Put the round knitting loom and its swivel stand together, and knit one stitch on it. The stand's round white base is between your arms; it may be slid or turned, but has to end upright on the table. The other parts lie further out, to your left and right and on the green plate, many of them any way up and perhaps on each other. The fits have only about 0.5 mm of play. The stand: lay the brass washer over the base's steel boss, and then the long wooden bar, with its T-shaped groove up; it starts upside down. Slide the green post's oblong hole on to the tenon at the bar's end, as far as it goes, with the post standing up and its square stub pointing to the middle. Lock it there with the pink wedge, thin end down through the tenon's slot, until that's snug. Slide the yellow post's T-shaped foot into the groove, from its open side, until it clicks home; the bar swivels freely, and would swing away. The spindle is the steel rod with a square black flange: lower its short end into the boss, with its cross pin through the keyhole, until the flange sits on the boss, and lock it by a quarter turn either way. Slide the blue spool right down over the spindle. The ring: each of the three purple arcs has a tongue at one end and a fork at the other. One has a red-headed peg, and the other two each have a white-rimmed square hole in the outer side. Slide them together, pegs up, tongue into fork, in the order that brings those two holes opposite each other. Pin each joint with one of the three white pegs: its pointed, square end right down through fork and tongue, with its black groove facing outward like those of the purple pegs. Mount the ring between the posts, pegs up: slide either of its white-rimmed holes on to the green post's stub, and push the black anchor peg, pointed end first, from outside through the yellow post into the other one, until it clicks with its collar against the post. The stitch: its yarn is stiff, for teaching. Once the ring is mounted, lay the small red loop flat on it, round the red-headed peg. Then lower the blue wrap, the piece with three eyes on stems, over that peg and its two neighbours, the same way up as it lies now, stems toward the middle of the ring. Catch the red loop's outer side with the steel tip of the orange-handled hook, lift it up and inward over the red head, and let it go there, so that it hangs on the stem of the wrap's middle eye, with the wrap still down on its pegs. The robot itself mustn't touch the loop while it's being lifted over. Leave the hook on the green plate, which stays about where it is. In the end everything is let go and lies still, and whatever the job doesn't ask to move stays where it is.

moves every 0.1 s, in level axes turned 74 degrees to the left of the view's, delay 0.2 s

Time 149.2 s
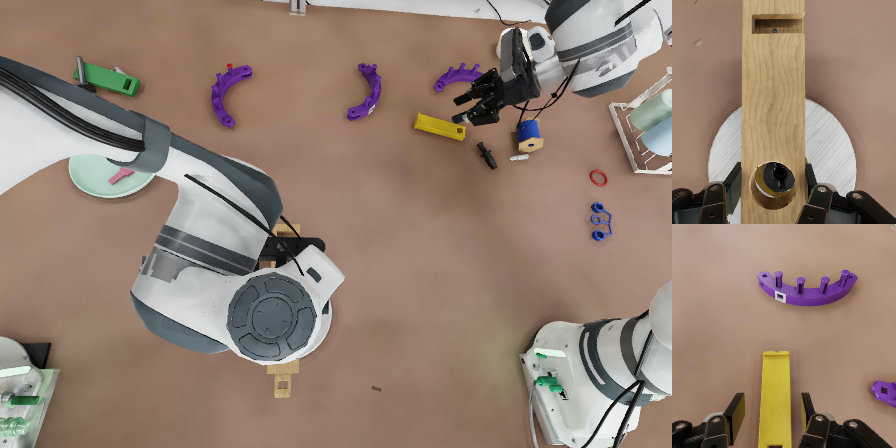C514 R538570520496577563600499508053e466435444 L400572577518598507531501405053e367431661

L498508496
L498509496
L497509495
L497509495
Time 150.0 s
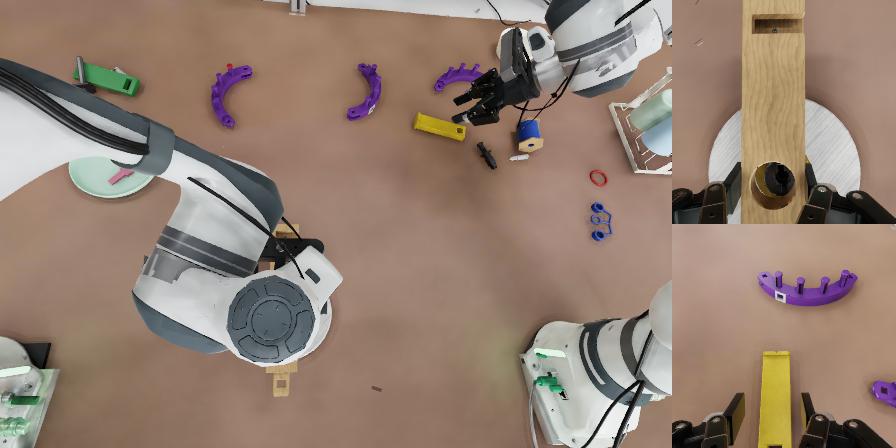C514 R538570520496577563600499508053e466435444 L400573578519598507531501405053e368431661

L498509493
L498508493
L498508493
L498508493
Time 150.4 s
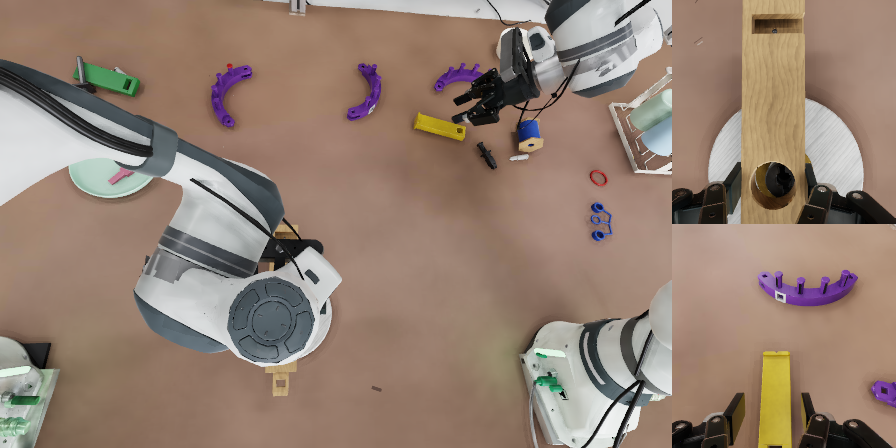C514 R538570520495577563600499508053e466435444 L400574578519598508531501405053e368432660

L498507493
L498507493
L498506493
L498506493
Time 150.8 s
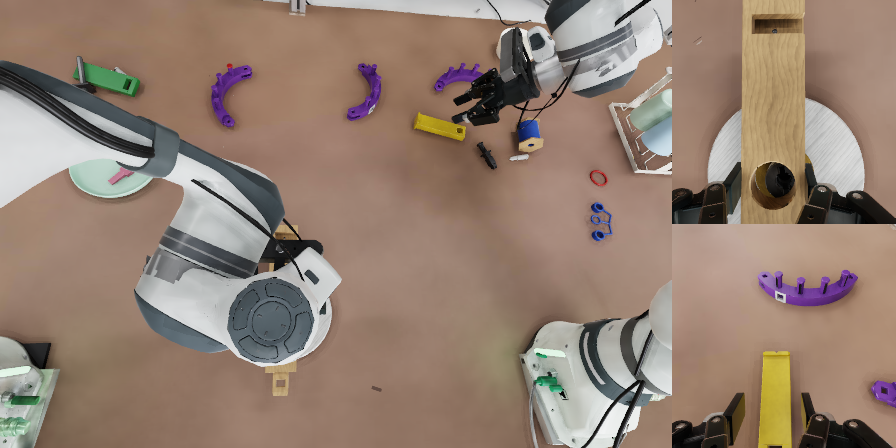C514 R538570520495577563600499508053e466435444 L400574578519598507531501405053e369432660

L499504495
L499504495
L499504496
L499504497
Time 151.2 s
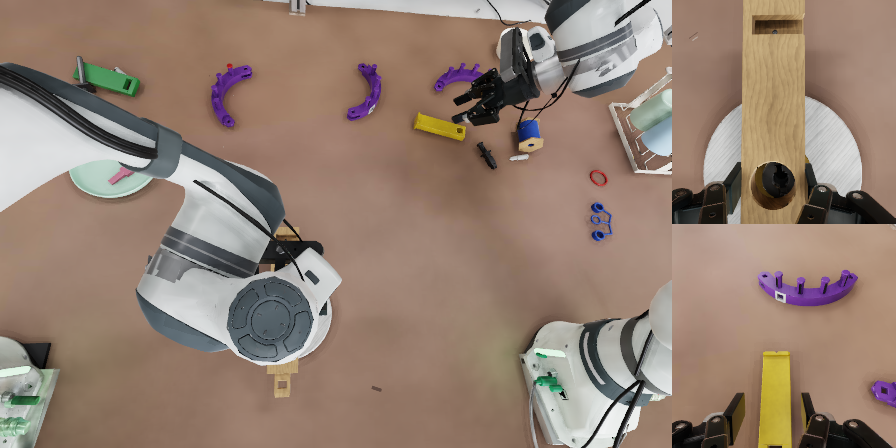C514 R538570520495577563600499508053e466435444 L400575577518598506532500405053e369432660

L499503498
L499503499
hold
L500498501
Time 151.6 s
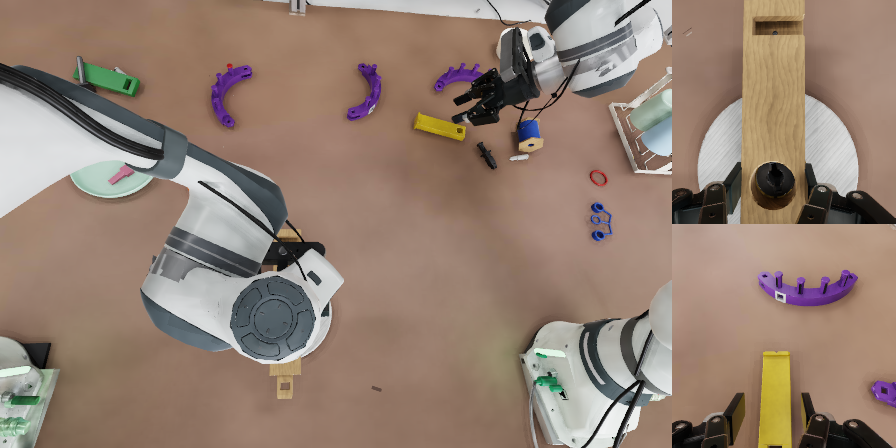C514 R538570520495577563600499508053e466435444 L399576576517598505532500405053e370433659

L500496501
L500495501
L500495501
L500495501
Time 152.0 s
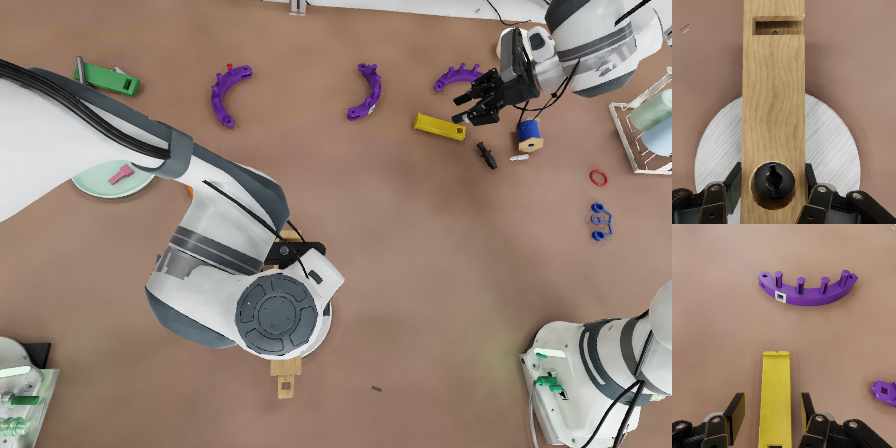C514 R538570520495577563600499508053e466435444 L399577576516598506532500405053e371434659

L500499501
L500502501
L500504501
L500507502
L500510502
L500512502
L500511502
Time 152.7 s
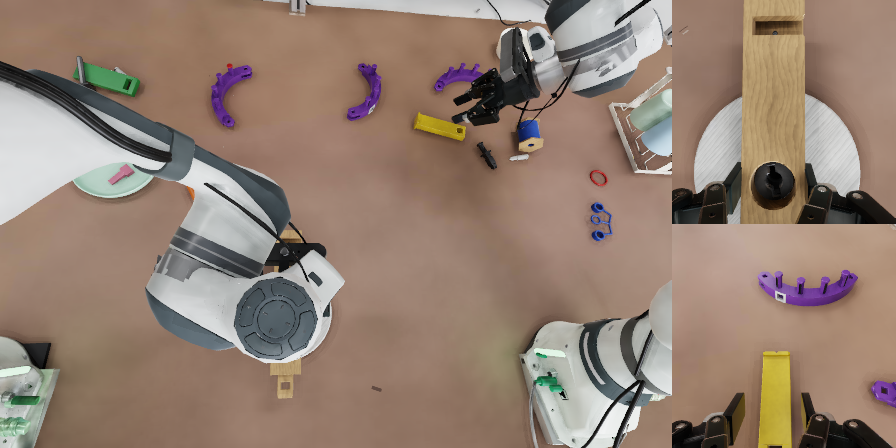C514 R538570520495577563600499508053e466435444 L399577576518598506531500405053e371434659

L500509501
L500508501
L500508501
L500508501
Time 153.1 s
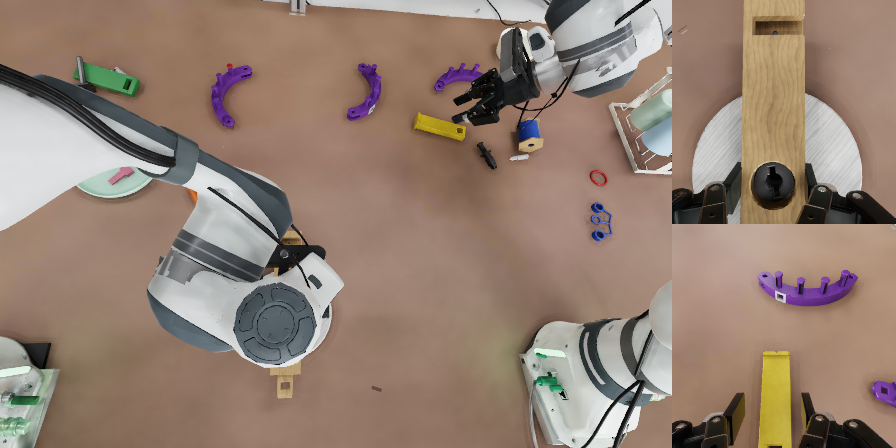C514 R538570520495577563600499508053e466435444 L399578576518598506531500405053e372434658

L500508501
L500507501
L500506501
L500503501
L500501501
hold
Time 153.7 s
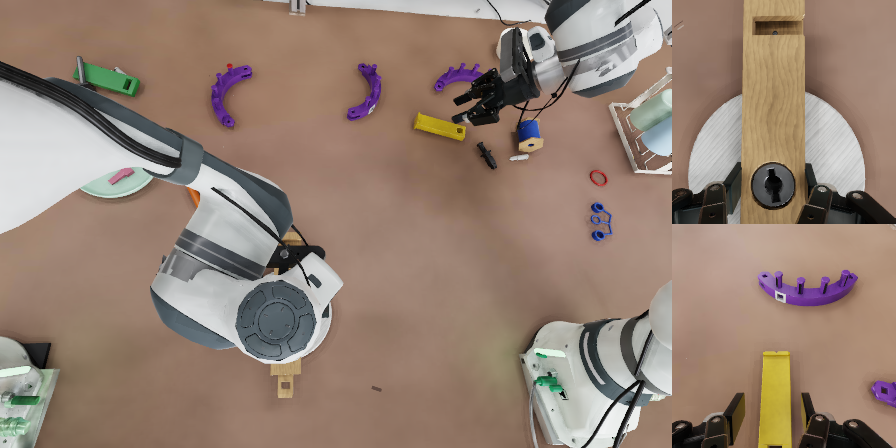C514 R538570520495577563600499508053e466435444 L399580576517598506532500405053e373435657

hold
R499508506
R499517511
R499525516499500501500
R500531519
R504529516
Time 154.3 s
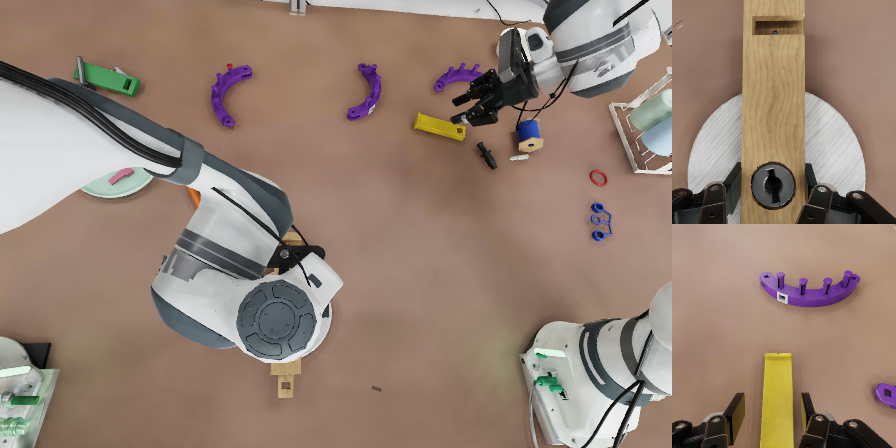C514 R536571521495577563600500509053e467435444 L399580576517598506532500405053e373435657

R507527516
R509524514
R510521513
R509519512
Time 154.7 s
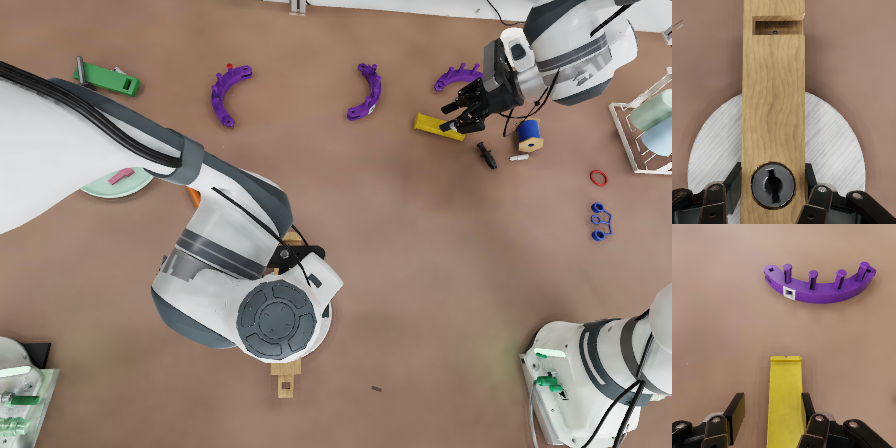C514 R534577525493578562600501509053e470438446 L399580576517598506532500405053e373435657

R508517512
R508516511
R508514511
R508514511
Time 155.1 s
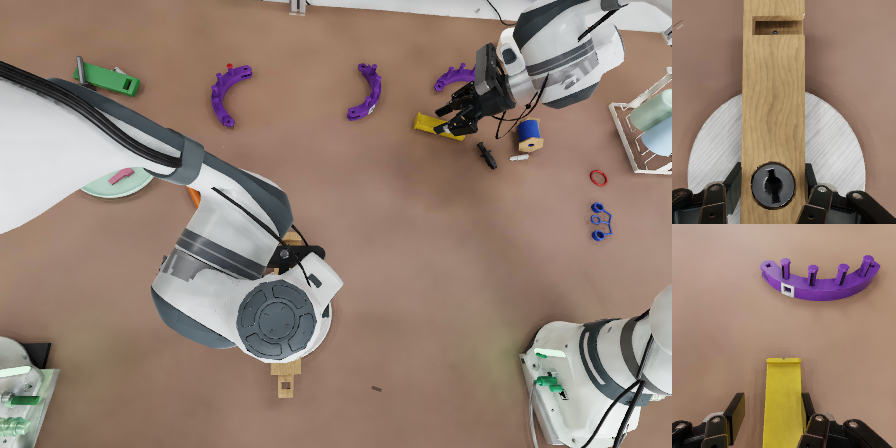C514 R535580527493578562600502509053e473441447 L399580576517598506532500405053e373435657

R507515511
R507513509
R507511507
R507509506
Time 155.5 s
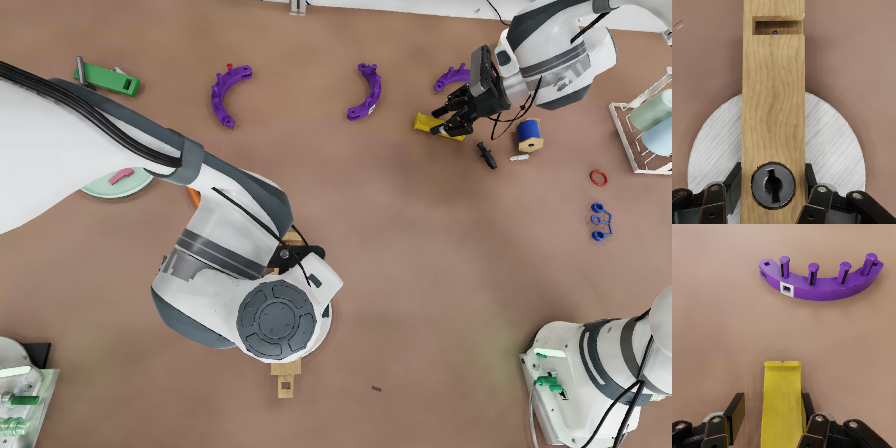C514 R535582529493578562600502509053e475443448 L399580576517598506532500405053e373435657

R507508505
R507508505
R506507505
R504505505
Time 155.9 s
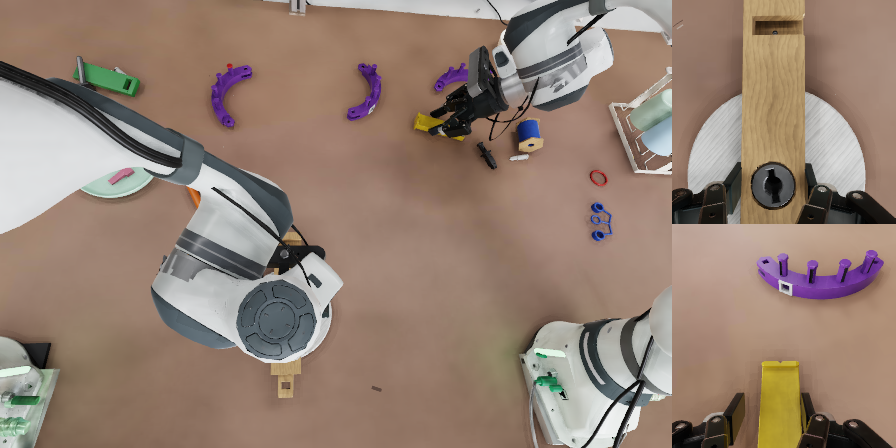C514 R535583529493578562600502509053e476444448 L399580576517598506532500405053e373435657

R502503503
hold
hold
R500497499
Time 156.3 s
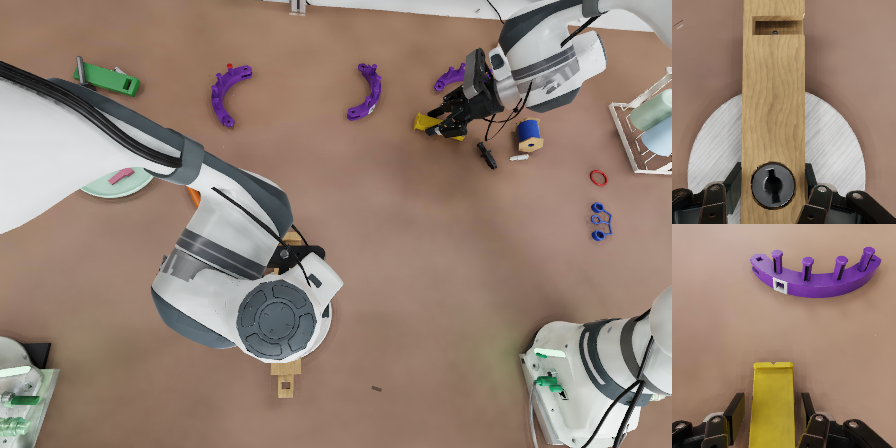C514 R537585530495578562600501508053e478446448 L399580576517598506532500405053e373435657

R500497499
R499497498
R499498498
R499498498
R499498498
R499498498
R498498498
R498498499
R498498499
R498499499
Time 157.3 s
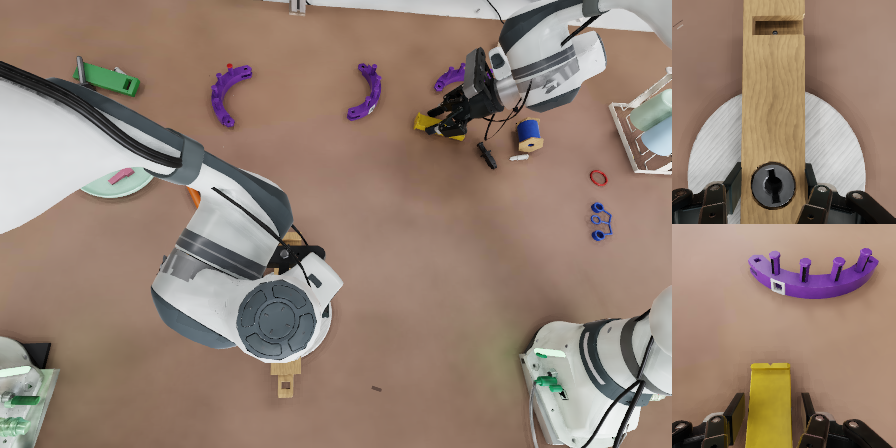C514 R537585530495578563600500508052e478446448 L399580576517598506532500405053e373435657

R498499499500499500460
R497499499500499500460
R497499499500500500460
R497500499500500500464
R497500499500500500464
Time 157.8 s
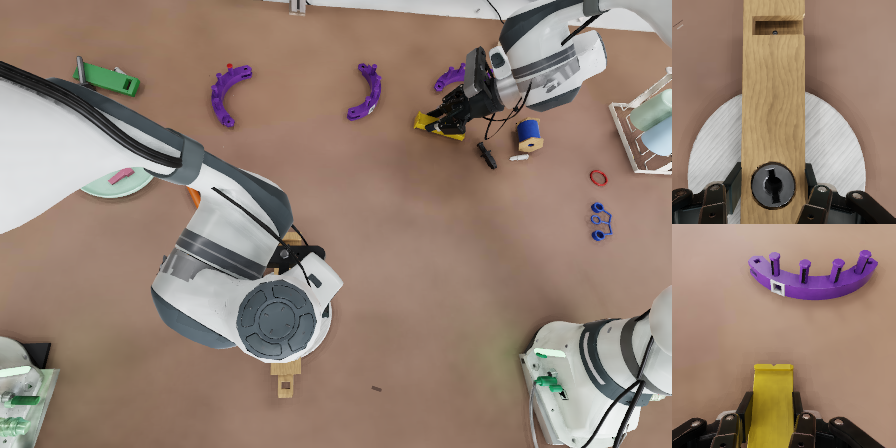C514 R537585531495578563600500508036e478446448 L399580576517598506532500405053e373435657

R498500499500500500464
hold
hold
hold
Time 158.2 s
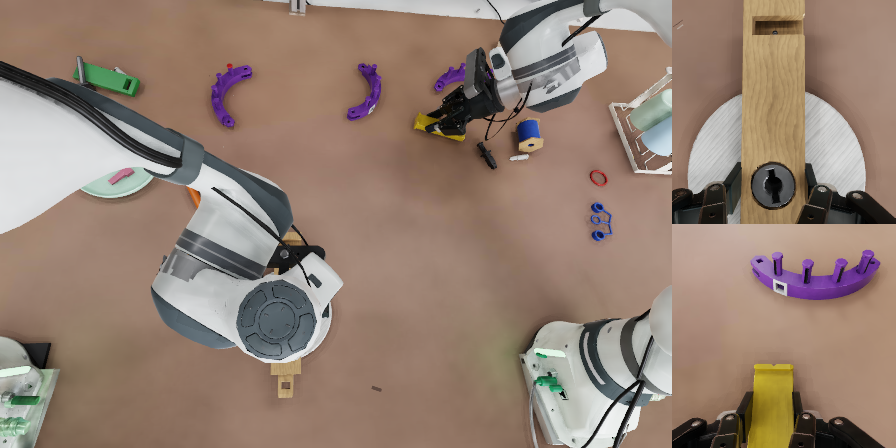C514 R536585530495578563600500508036e478446448 L399580576517598506532500405053e373435657

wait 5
L500500501501500500518
L500500501501500500518
L500500501501500500518
L500500499500500500513
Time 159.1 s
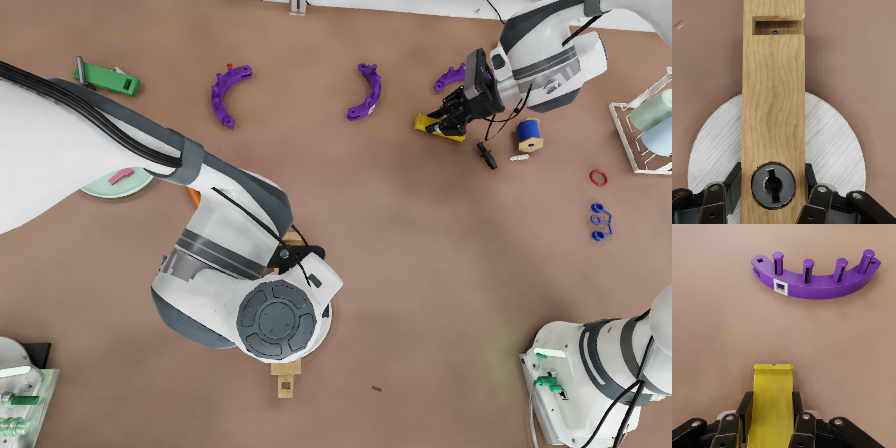C514 R536585530495578563600500508036e477445448 L399580577517598506532500405056e373435657

L501497494
L501497492
L501497492
L501497492
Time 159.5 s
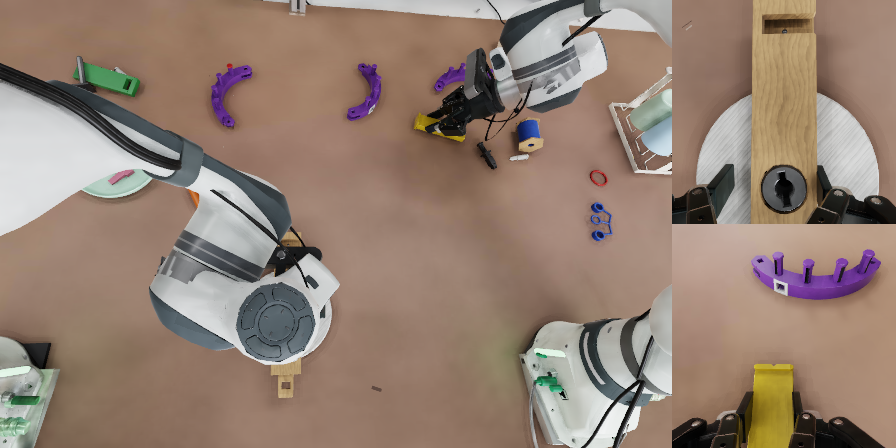C514 R536585530495578563600500508036e477445448 L399581578517598508532502405071e373435657

L501497493
L501498495
L500499497
hold
L497484499
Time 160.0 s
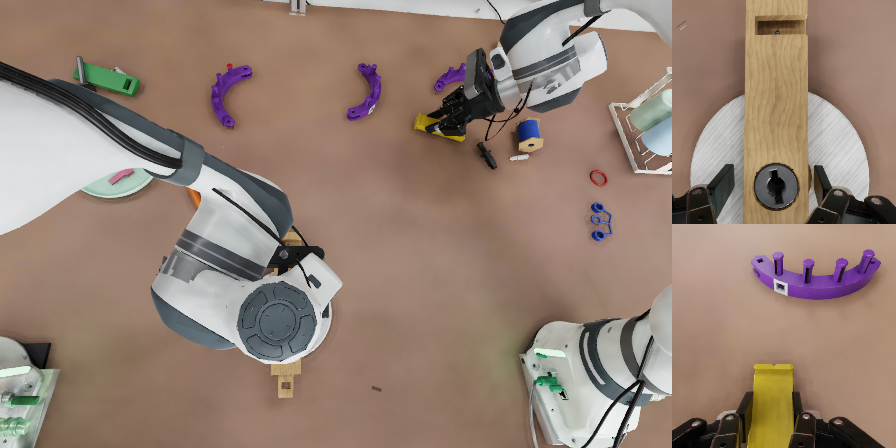C514 R536585530495578563600500508036e477445448 L399580577517598507532501405071e373435657

L494468498
L505450503501500498500
L518436511502501497500
L539449522504501495500
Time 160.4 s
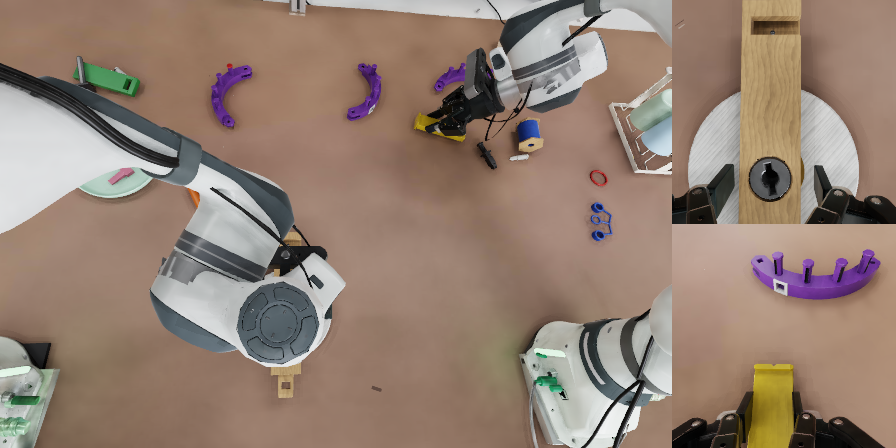C514 R536585530495578563600500508036e477445448 L399579575518598505532499405071e372435658

L552468529504502494500
L541498527504501498500
L525522521503501501500
L511526514503502502500
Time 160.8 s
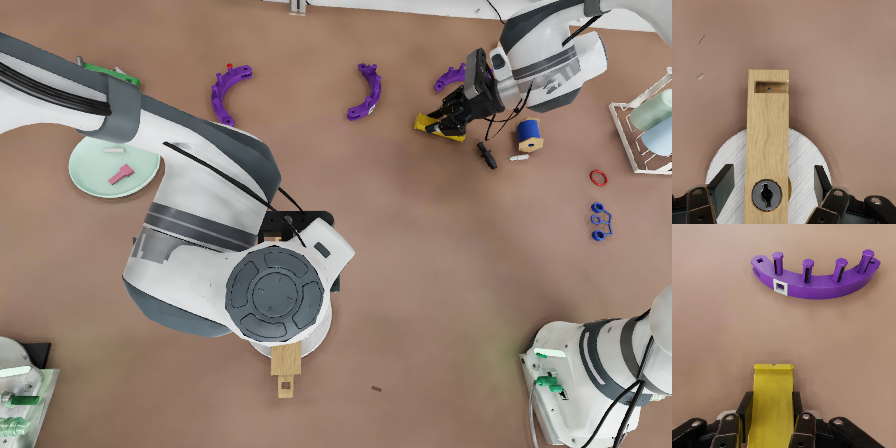C514 R536585530495578563600500508036e477445448 L410562577525597506533497405071e363428664

L501523505502502503500
L497517500501502503500
L498511498
L499508498
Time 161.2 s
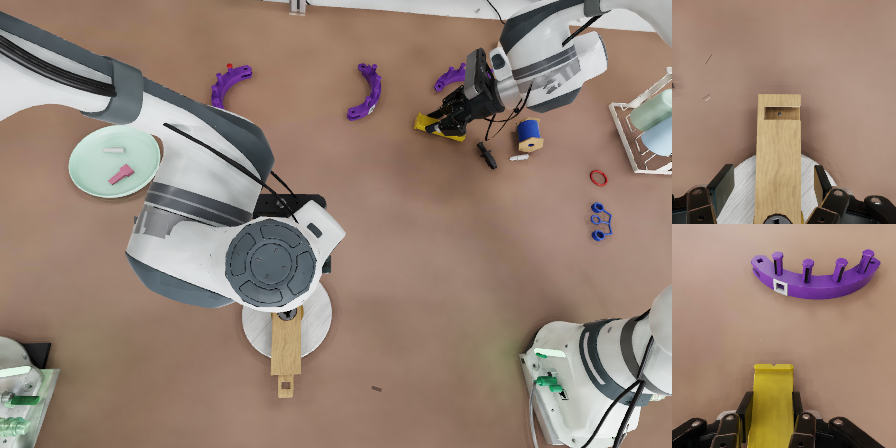C514 R536585530495578563600500508036e477445448 L415565582525596508532500405071e365429664

L500508498
L500508498
L500507498
L501504498
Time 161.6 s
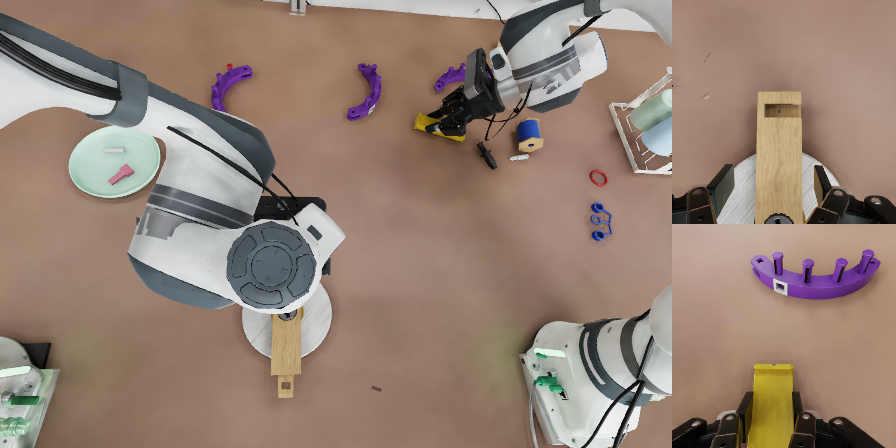C514 R536585530495578563600500508036e477445448 L415566582525596508531500405071e366429664

L502502498
L502499499
L502498500
L501498501
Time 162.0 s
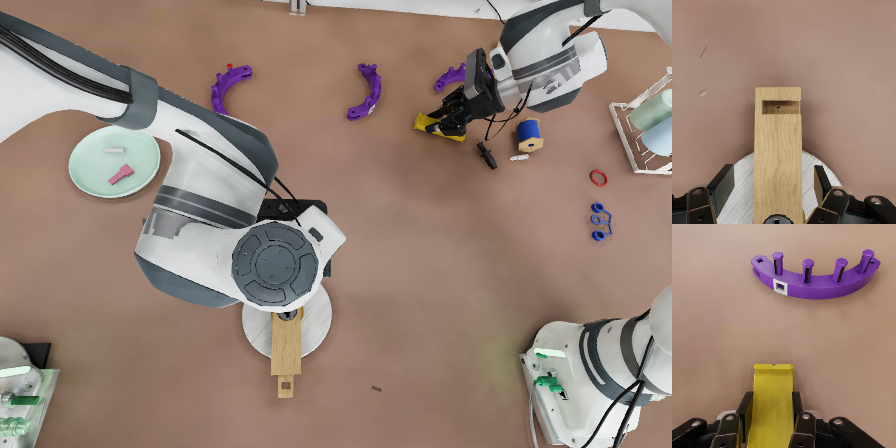C514 R536585530495578563600500508036e477445448 L414568581524597508531500405071e368430663

L500498501
L500499502
L500499502
L500499502
L500499502
L500499502
R500484500 L501506502500500500493
R501469501 L503513503500500500493
R495458522491507501490 L504521503500500501493
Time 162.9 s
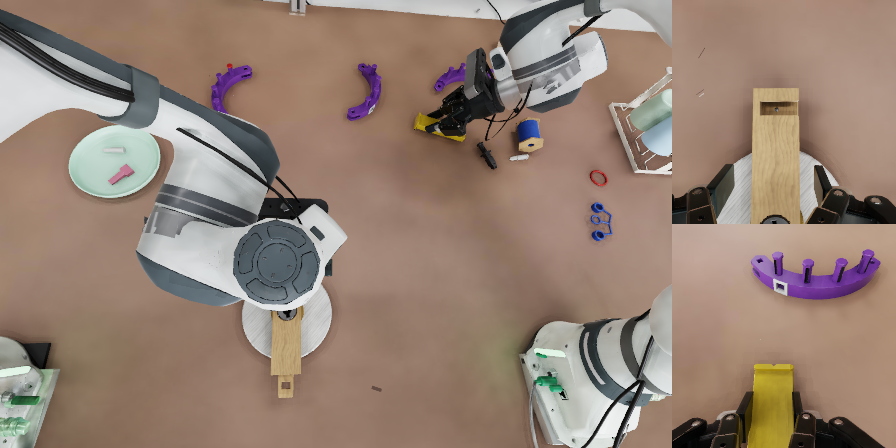C514 R536585530495578563600500508036e477445448 L415568581524597508531500405071e368431663

R487455538485512502490 L503527502
R482465538484511502490 L499523500
R472475536480511501490 L498522497
R471484525481512501490 L498514495
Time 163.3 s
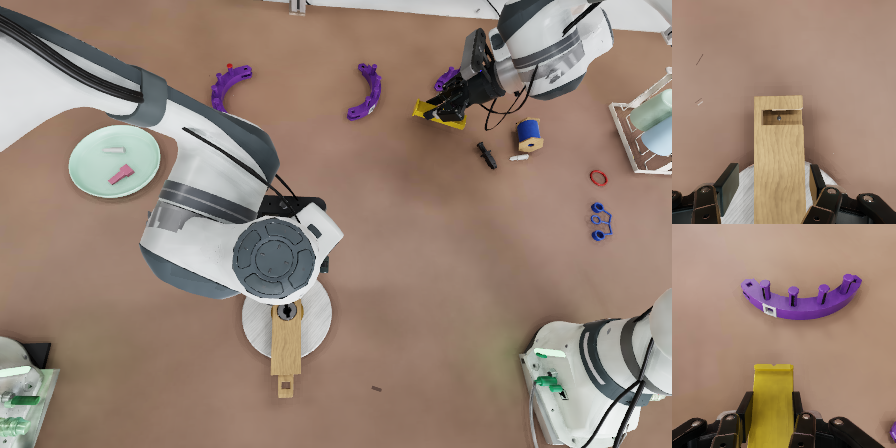C514 R538575537499581559600501501036e471441452 L417572583524597509530501404064e371432663

R471491517479514502490 L500514494
R474491514480515501490 L500510494
R468492516479516503490 L501510494
R469493512481515503490 L500508494
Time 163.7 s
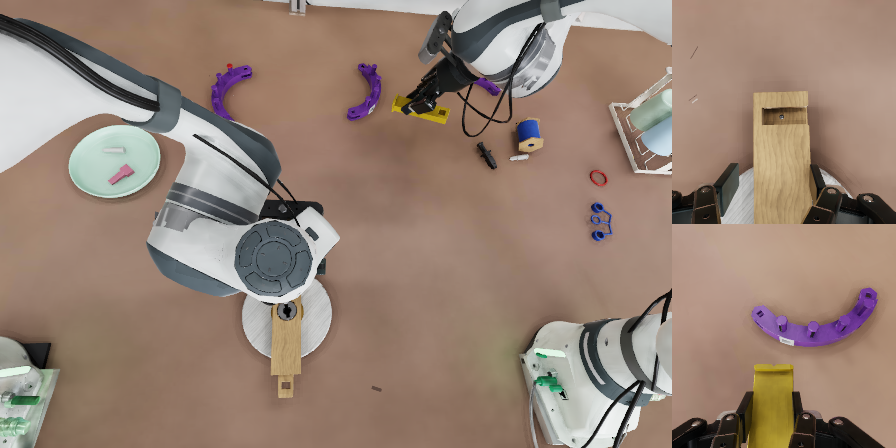C514 R529569549503590543599502489036e459435464 L417576584523597509529501404064e373434662

R461493514477517506490 L500509494
R471494510480514505490 L500508495
R462495514476519507490 L500509495
R452496517471523509490 L500510495
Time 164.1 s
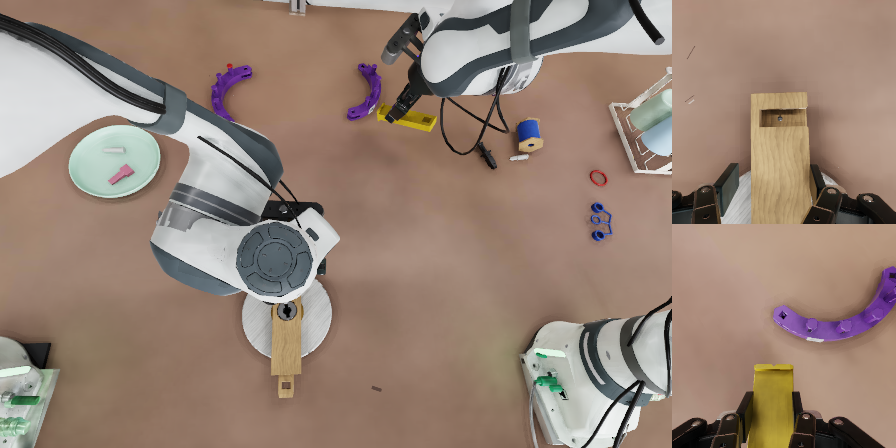C514 R517567555504597524596503473036e450434472 L417577584523597509529501404064e374435661

R440499519467526513490 L500509495
R435503524466527515490 L499508494
R435509523466528517490 L498506494
R437515521466528518490 L498505494
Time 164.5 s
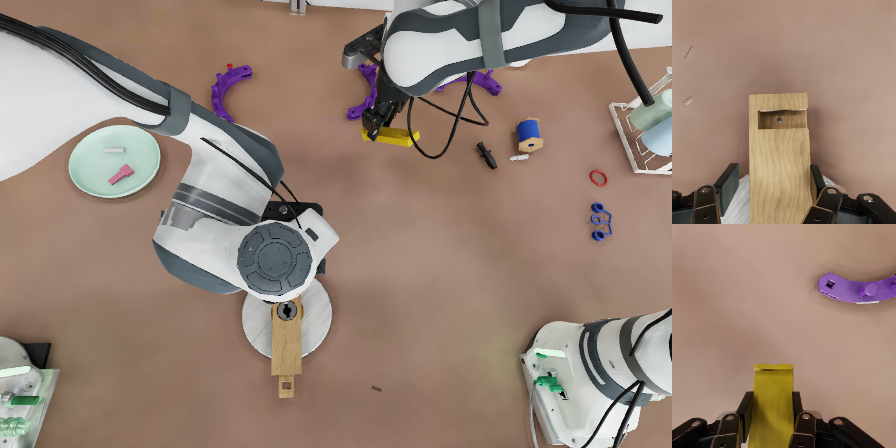C514 R496563561491600499587507451036e444435478 L418579584523597509529501404064e375435661

R432519520469529522490 L499504494
R428521519471529524490 L499504495
R424521515474528526490 L499503495
R422519511476528527490 L499503497
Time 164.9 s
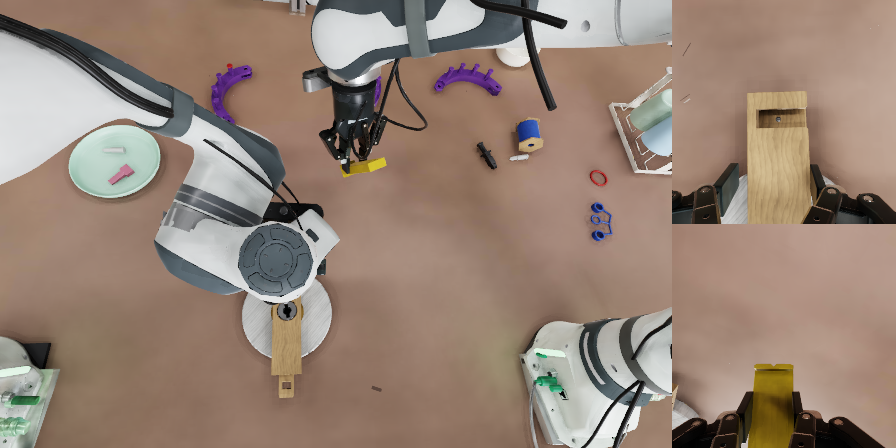C514 R470563567465590475568506427036e445445490 L418579583523597508530501405064e376436660

R427517504480525525490 L500502498
R434515498483522523490
R453512501487515516490
R468511504490509510490
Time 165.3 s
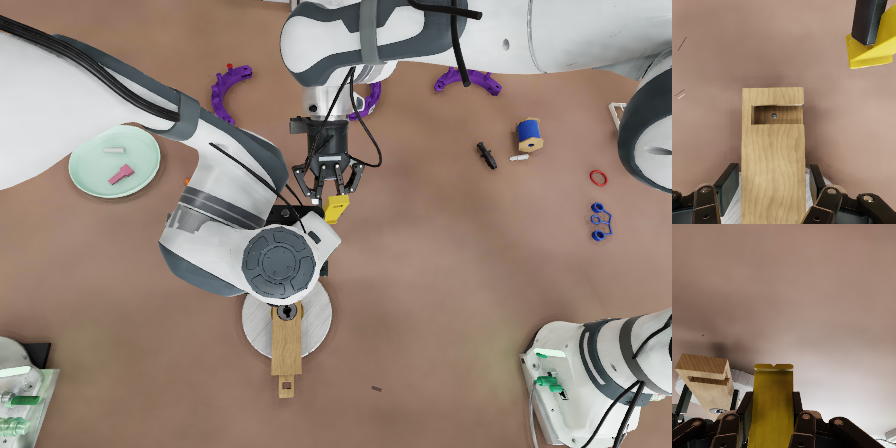C514 R444568571434570473544507410036e449456498 L417580582523597508531500405064e376436659

R484507502492505504490
R494504500493503502490
R500503499494502500490
R503504498495501500490
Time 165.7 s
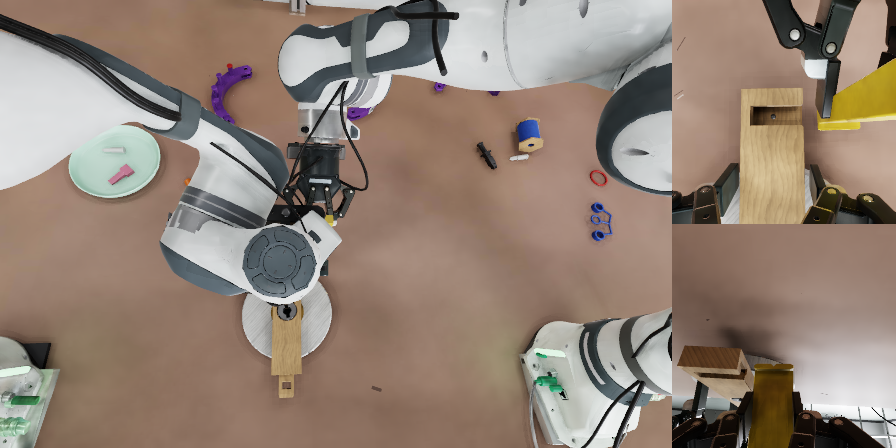C514 R433570573424560476534506406036e451460500 L418580582523597508531500405064e377437659

R503504497495501500490
R503504497495501500490
R503505497495500500490
R503505498497500500490
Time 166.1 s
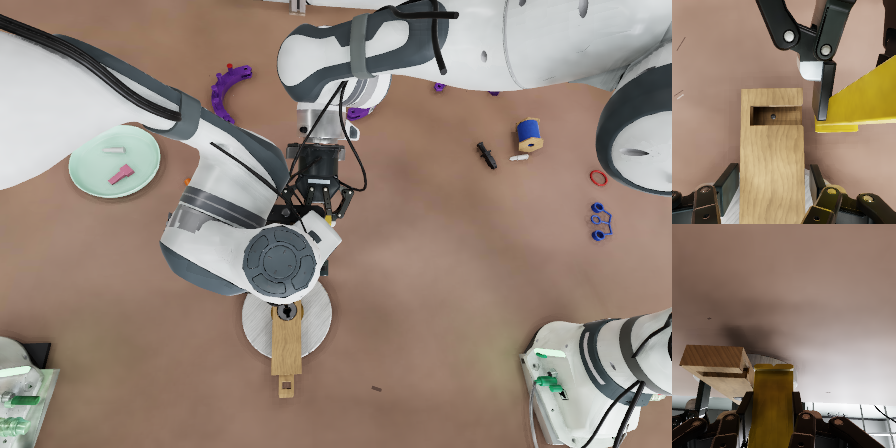C514 R433570574423560476533505406036e451460500 L418580582523597508531500405064e377437659

R503504498
R503503498
R502501498
R502499498
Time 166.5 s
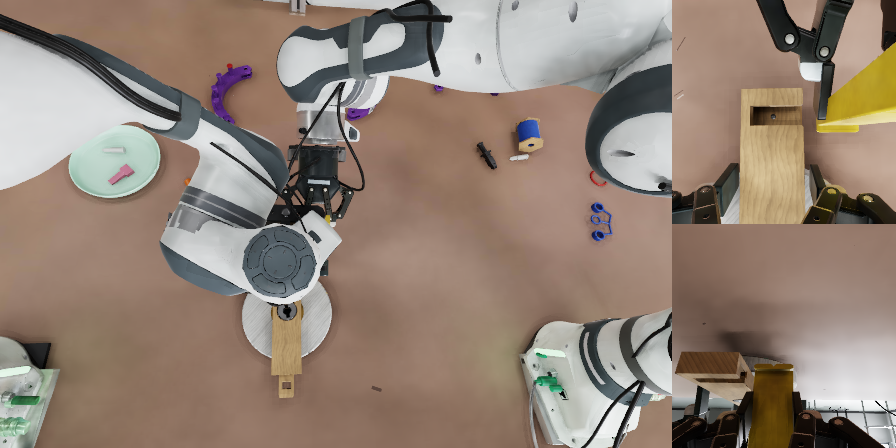C514 R433571573423558475532502405036e452462501 L418580582523597508531500405064e377437659

R501499498
R501500497
R501500497
R500500497
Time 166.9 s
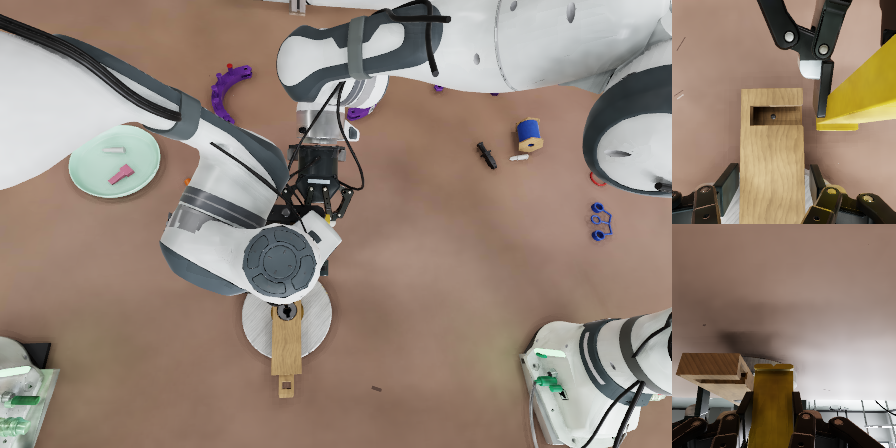C514 R434571573423558475532502405036e452462501 L418580582523597508531500405064e377437659

hold
hold
hold
hold
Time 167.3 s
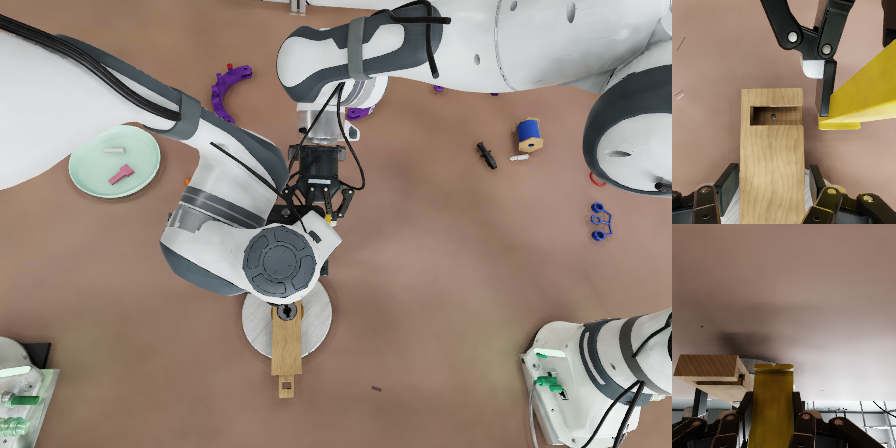C514 R434572573423558475533502406036e452462501 L418580582523597508531500405064e377437659

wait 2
R498498500 L499499501500500500460
R497498502 L499499501500500500460
R497499502 L499499501500500500460
R497499503 L499499501500500500460
R498500503 L499499501500500500460
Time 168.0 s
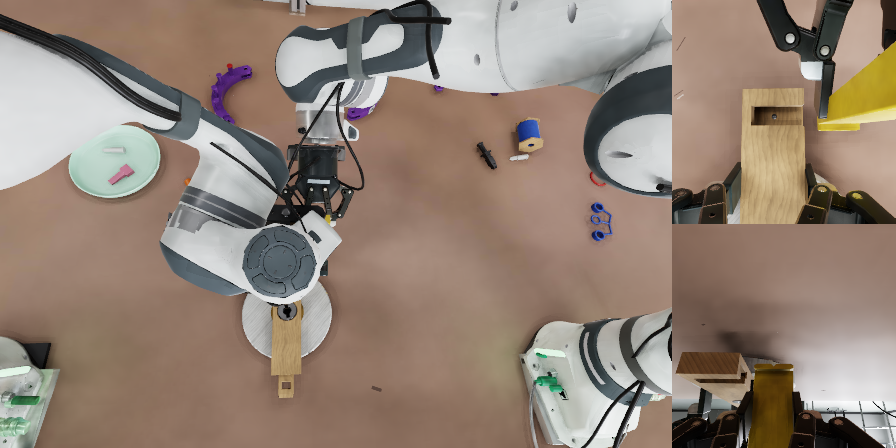C514 R433571573423559474533502406036e451462501 L418580582523597508531500405053e377437659

R499500504 L499499501500500500460
R499500505
R499500505
R499500506
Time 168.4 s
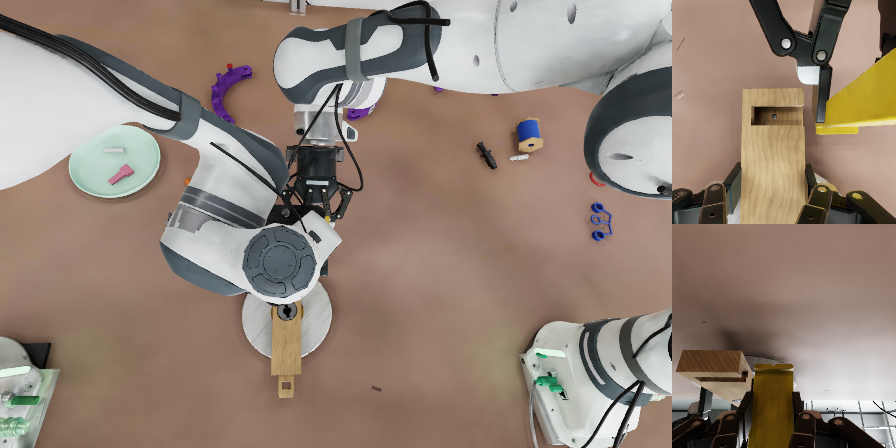C514 R433571573423559474534502406036e451462501 L418580582523597508531500405053e377437659

R499500507
R500500508
R500500508
R500501508
R499501509
R499501509
R499502509
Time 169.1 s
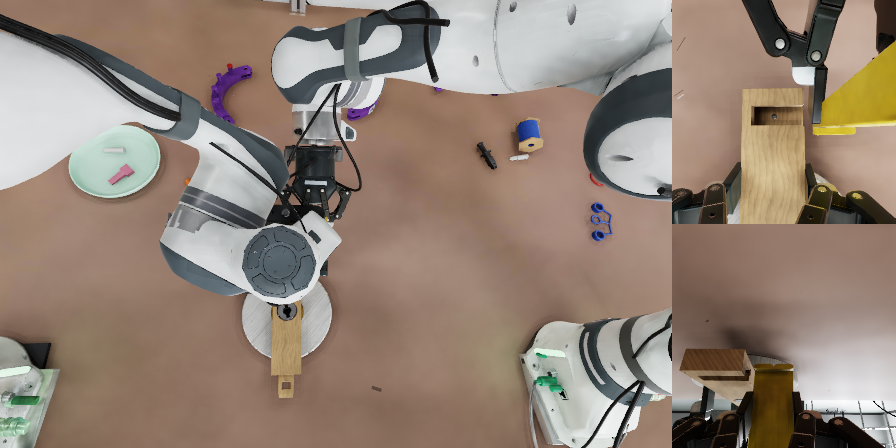C514 R432571574424559474534502406036e451462501 L418580582523597508531500405053e377437659

R499502509
R499503509
R499503509
R499503510
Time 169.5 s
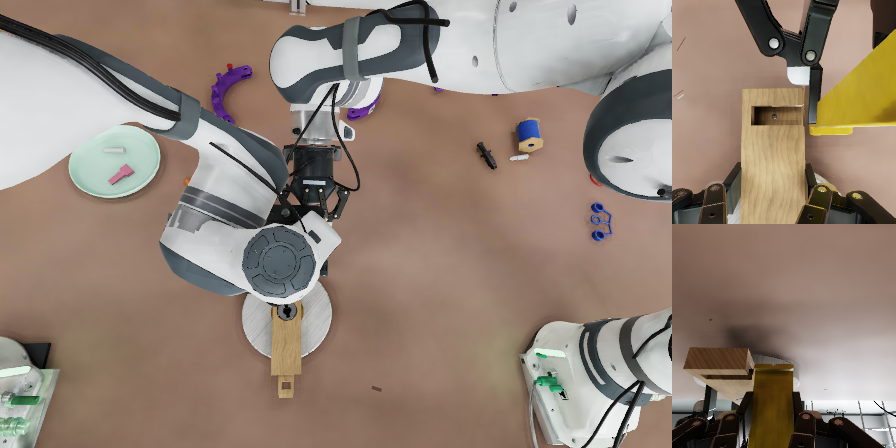C514 R432570575424560474534502406036e450462501 L418580582523597508531500405053e376437659

R499503510
R499504510
R499504510
R499505510
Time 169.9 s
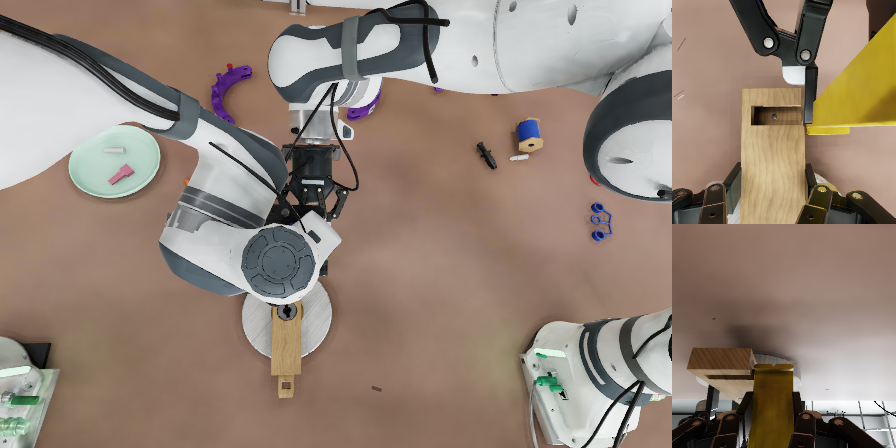C514 R432570576424560474534501406036e450462501 L418580582523597508531500405053e376436660

R499505509
R499505509
R499505508
R499505508
R499505508
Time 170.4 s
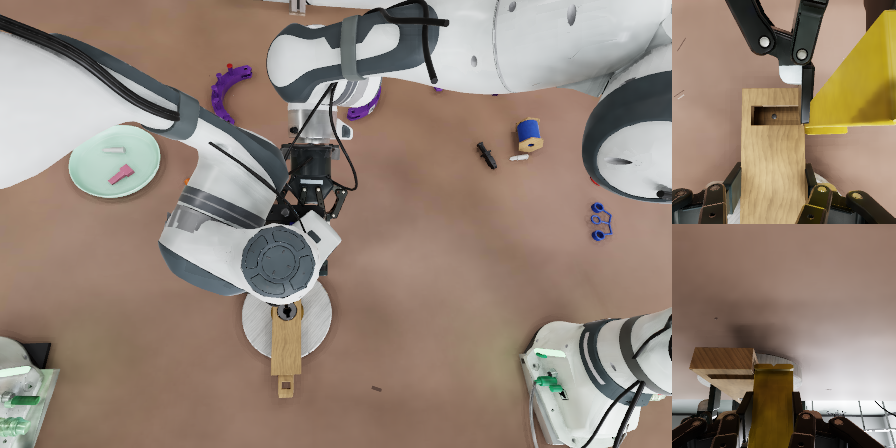C514 R432570576424560474534501406036e450463502 L418580582523597508531500405053e376436660

R499503507
R498501505
R498501504
R498501503
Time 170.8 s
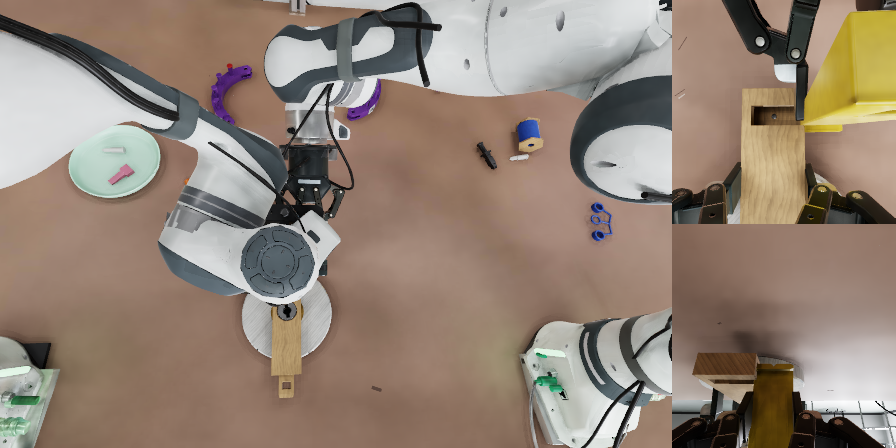C514 R432571577424559473534501406036e451465502 L418580582523597508532500405053e376436660

R499501502
R499501501
hold
hold
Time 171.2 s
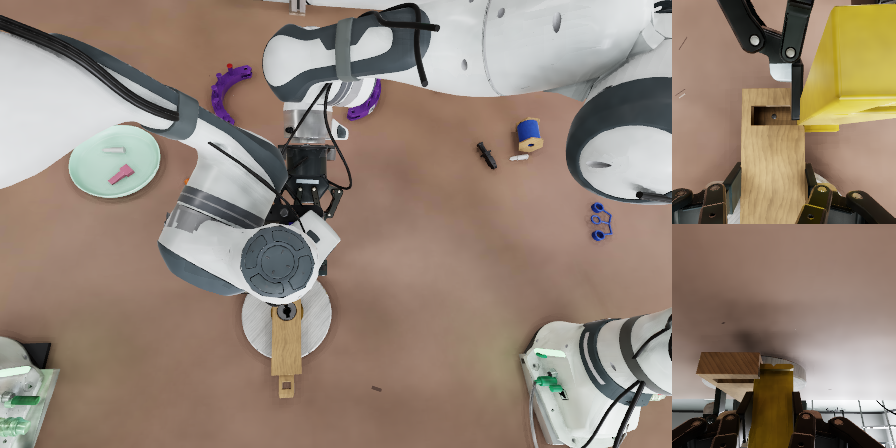C514 R432571578423559474534501406036e451465503 L417580583523597508532500405053e376436660

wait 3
R499500501
R498500502
R498500503
R498500504
R497500506
R497500506
R497500507
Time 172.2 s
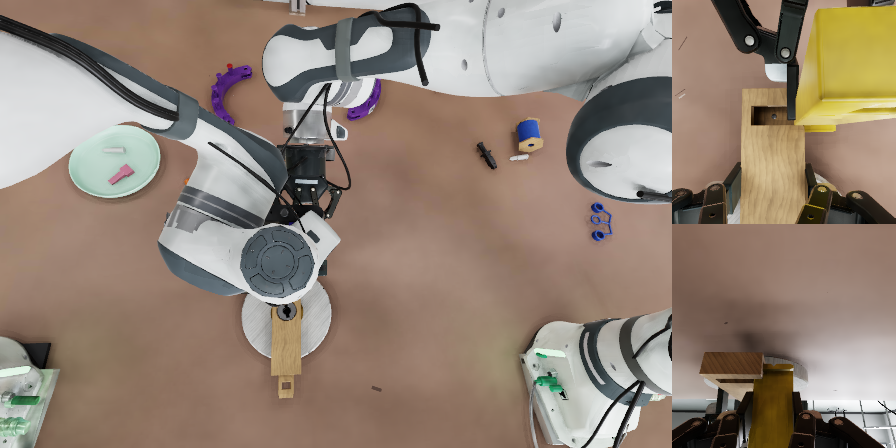C514 R431571579423559474533502406036e451466503 L417580583523597508532500405053e376436660

R497500508
R497500509
R497500509
R497500509
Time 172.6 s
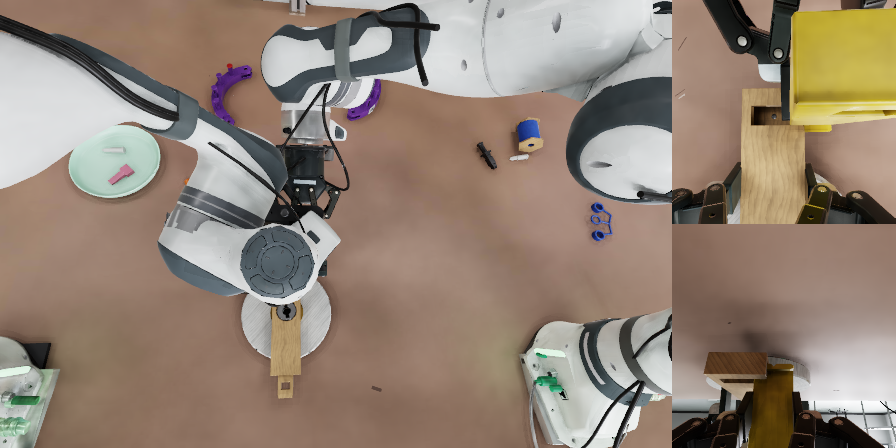C514 R431571579423559475533502405036e451466503 L417580583523597508531500405053e376436660

R497500508
R497500508
R497500508
R497500508
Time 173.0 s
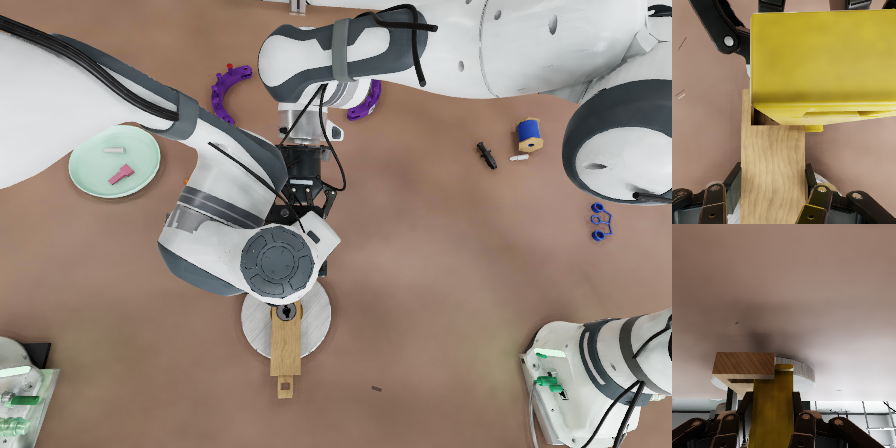C514 R430571581423559475532502405036e451467503 L417580583523597508531500405053e376436660

R497500508
R497500508
R497500507
R497500507
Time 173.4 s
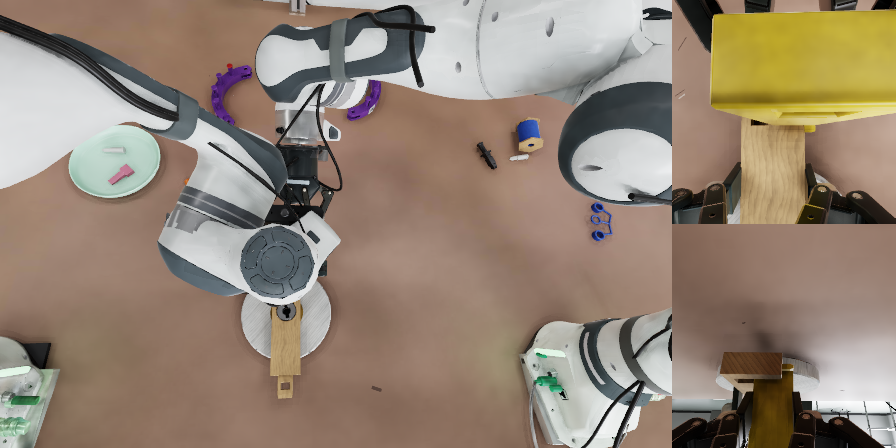C514 R430571583423559476532502405036e451468504 L417580583523597508531500405053e376436660

R497500507
R498500507500498500490
R498500507
R498500506
